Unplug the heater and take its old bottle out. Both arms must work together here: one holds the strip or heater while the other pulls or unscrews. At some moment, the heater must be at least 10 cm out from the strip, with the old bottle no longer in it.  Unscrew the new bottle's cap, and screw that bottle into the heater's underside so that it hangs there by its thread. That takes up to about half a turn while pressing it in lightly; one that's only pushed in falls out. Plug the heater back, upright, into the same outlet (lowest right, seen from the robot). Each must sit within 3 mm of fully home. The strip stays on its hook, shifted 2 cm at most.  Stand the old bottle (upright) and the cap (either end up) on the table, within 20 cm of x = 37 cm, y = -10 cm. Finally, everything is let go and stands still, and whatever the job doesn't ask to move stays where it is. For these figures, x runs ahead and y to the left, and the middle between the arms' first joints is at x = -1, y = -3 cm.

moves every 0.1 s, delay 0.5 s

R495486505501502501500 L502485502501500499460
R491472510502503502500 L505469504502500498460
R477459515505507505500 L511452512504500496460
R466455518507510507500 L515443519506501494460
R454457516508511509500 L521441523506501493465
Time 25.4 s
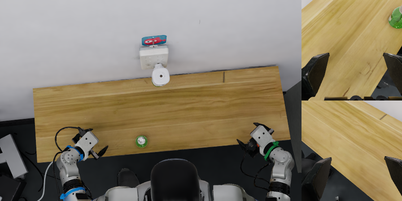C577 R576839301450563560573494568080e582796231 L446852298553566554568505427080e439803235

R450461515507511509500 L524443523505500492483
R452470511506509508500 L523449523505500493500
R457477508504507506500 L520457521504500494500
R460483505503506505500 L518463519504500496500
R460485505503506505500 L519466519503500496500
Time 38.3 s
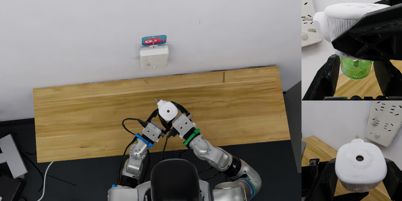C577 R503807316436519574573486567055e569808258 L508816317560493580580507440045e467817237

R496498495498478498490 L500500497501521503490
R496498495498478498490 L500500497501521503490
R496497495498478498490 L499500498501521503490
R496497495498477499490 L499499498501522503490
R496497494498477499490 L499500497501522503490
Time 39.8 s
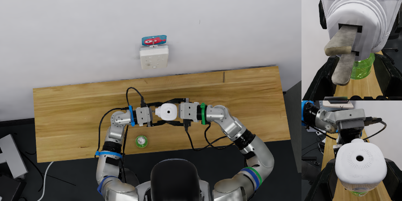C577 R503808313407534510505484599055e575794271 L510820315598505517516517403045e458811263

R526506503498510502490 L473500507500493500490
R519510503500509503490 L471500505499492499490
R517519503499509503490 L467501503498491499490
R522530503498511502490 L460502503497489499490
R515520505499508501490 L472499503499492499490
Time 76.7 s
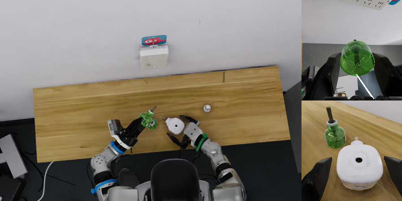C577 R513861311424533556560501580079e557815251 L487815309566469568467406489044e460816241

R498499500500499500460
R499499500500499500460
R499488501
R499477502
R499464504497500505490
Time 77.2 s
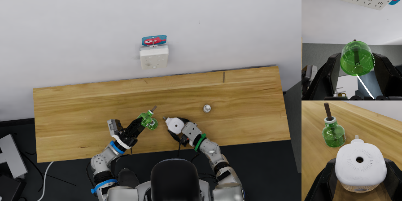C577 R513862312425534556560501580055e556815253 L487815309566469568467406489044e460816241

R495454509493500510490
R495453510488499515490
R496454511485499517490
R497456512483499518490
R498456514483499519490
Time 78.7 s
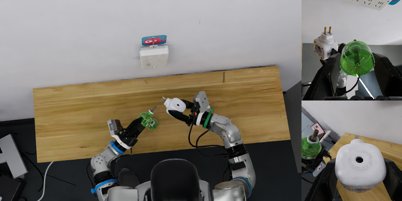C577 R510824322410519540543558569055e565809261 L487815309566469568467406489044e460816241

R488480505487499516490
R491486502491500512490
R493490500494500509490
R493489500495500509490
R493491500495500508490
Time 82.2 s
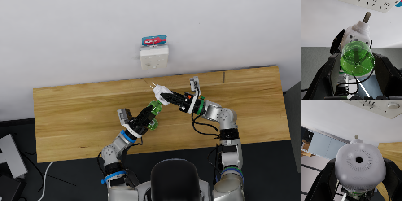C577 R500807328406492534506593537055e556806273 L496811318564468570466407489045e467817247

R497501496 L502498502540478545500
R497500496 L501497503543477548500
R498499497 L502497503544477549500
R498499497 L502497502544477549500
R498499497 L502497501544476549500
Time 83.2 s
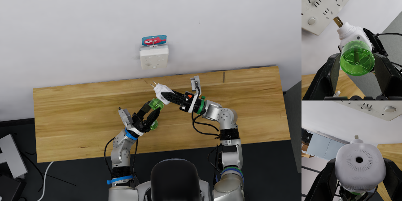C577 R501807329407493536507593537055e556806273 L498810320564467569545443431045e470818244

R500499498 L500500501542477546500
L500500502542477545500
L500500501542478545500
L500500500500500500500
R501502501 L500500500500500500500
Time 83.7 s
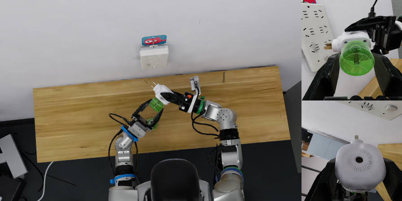C577 R500807329407493535507592537055e556806273 L498810320565468569576536446045e471818246

R501498502 L498497499500500495500
R501498502 L499497500507497505500
R502498503 L499497501503499501500
R502498503 L500497502502499499522
R501498502 L500497501501499499522
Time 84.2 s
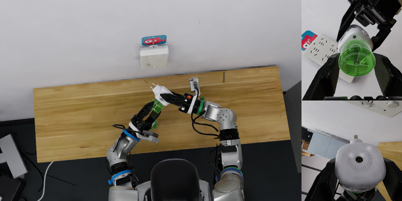C577 R500807328406493534507593537055e556806272 L498811320564469570555582487045e472817248

R501499502 L502499501500500500513
R501498502 L502500499
R501498502 L501499499
hold
hold
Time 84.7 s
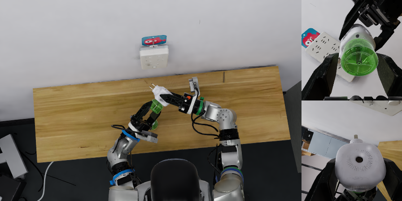C577 R500807327406493533506593536055e556806272 L497810320562466571556582490058e474817248

L492505490
L482510481
R500500500502504495490 L474512474
R500501500505508489490 L471511474
R499498499506508490490 L476508480
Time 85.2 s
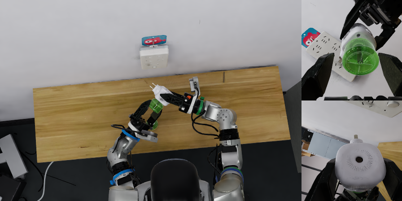C577 R500807328406493534506593537055e556807272 L497810320562466571556583490065e473817248

R499497501507509489490 L477507484
R500499502506510488490 L477506486
R499499501505508490490 L480507488e478496491
R500499503506509488490 L490505493e483496492
R499500504507511486490 L496504498
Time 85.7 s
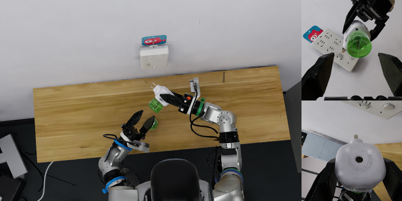C577 R500808328408499539515591539055e555808270 L490814312563467570555583489065e468817243

R499501504508513483490
R499502505509514482490 L496500500
R500502505509514482490 L496501500
R500502506509514481490 L496501500
R500502506509514481490 L497501500e491497498
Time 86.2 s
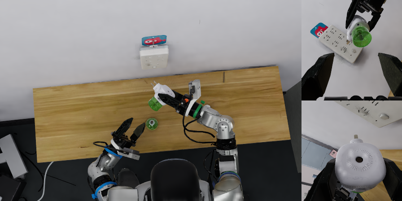C577 R500807329415510552536583543055e553811267 L483816307563466570556582490065e461816240

R500502506509514481490 L498502500e490497497
R499501506509515482490
R500501506509515482490
R500501506509515482490
R501500506509514481490
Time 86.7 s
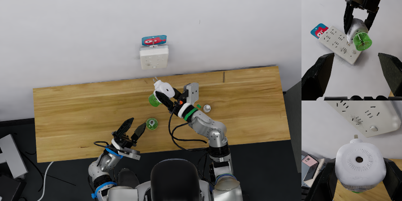C577 R500807331431522569563565542055e549813264 L483816307562466570556582490065e461816239

R499498506510514481490
R500498506510514481490
R500500507509514482490
R500500508508513484490
R500500506506510488490 Le494498499
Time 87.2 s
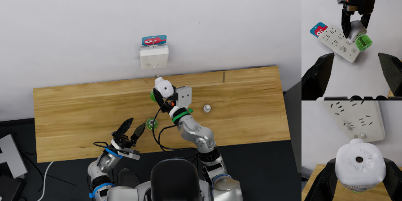C577 R501807334454528584585541533055e544813264 L482816307562466571556582490065e459816239

R500500503504506493490 Le494498499
R501500500502503496490
hold
R499498499
R499498499
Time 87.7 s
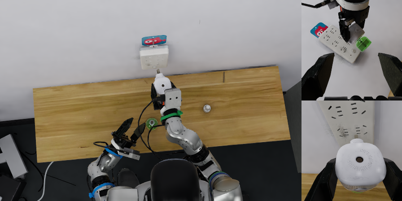C577 R500807337477526594597516520055e539812266 L482816307562466570556582490065e458815239

hold
hold
hold
hold
R502498502
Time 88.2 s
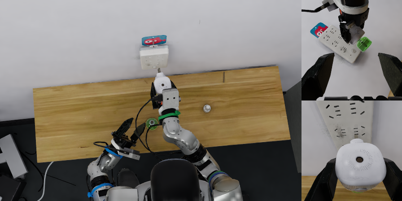C577 R501807338481525595598511517055e538811266 L483816307562466570556582490065e457815238

R504497503499501501490
R503497505
R501498505
R498499507
R498500509
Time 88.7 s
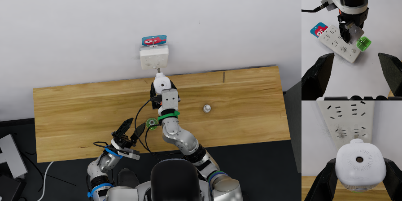C577 R501807338482525595598510516055e538811266 L483816307562466571556582490065e457815238

R498500510
R498500510
R499499508
R499498507
R499498508
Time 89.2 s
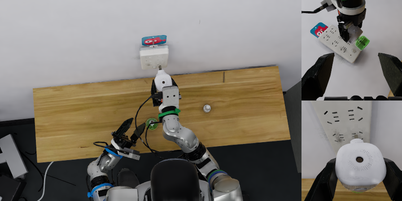C577 R501805340483525595598510515055e537810268 L482816307562466571556582490065e457815238

R499498507
R499498507
R499498509
R499498507
R500498504
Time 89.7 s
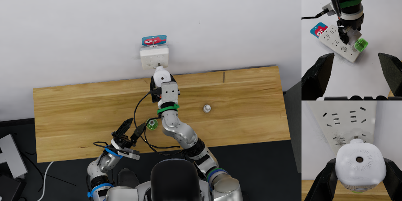C577 R500806343483526595598510515055e536809270 L482816307562466571556582490065e457815238

R501498504
R500500500
hold
hold
hold
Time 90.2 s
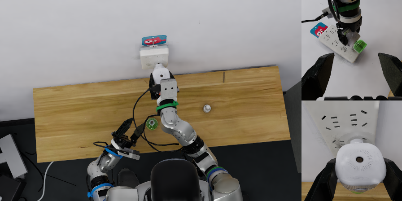C577 R500805345483526595598510515055e536808271 L482816307562466571556582490065e457815238

hold
hold
hold
R501500501500501499516
R501500501500501499516
R501500500500500499514
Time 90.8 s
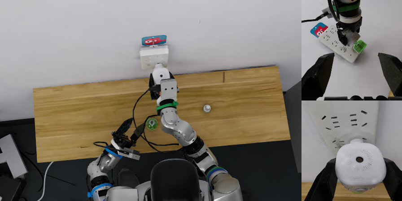C577 R500805345482526595598511515055e536808271 L482816307562466571556582490065e457815238

hold
hold
hold
hold
R502498489500500500510
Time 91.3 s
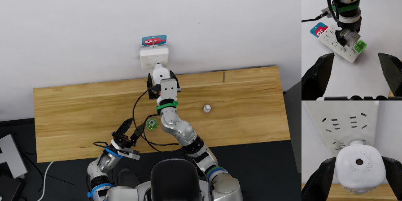C577 R500805345482525595598511515068e536808271 L482816307562466571556582490065e457815238

R504496479501499500510
R504492473502498500506
R503491474503498500500
R502492477502498500500
R502494482
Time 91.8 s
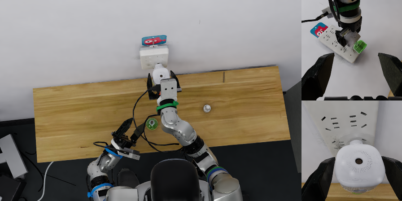C577 R500805345483525595598510515071e536808271 L482816307562466571556582490065e457815238

R501495485501499499500
R501497488
R501498489501499499500
R501499491
R501499491
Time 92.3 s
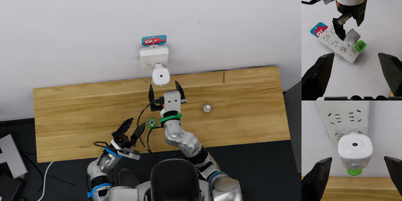C577 R502803335482523596598509516079e538812265 L482816307562466571556582490065e457815238

R500499491
R500500492
R500501495
R499501497
R499502498
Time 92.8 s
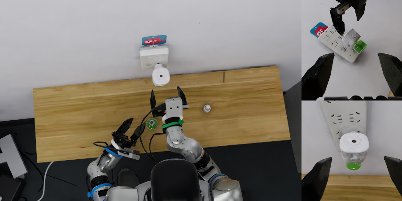C577 R504801330482522596598508517079e539813263 L482816307562466571556582490065e457815238

R499502499
R499502499
R499502499
R499502499
hold
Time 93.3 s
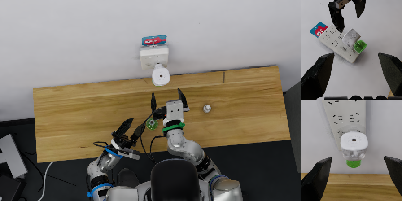C577 R504801328482521596598508517079e539813262 L482816307562466571556582490065e457815238

hold
hold
hold
hold
hold
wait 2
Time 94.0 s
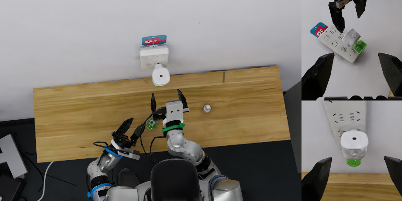C577 R504801328482522596598508517079e539814262 L482816307562466571556582490065e457815238

hold
hold
hold
hold
hold
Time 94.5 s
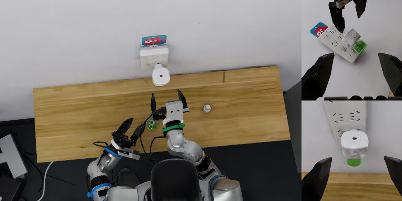C577 R504801328481522596598508517079e539814261 L482816307562466571556582490065e457815238

hold
hold
hold
hold
hold
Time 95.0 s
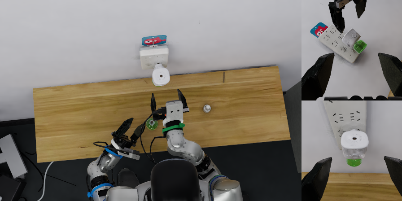C577 R504801328481522596598508517079e539814261 L482816307562466571556582490065e457815238

done
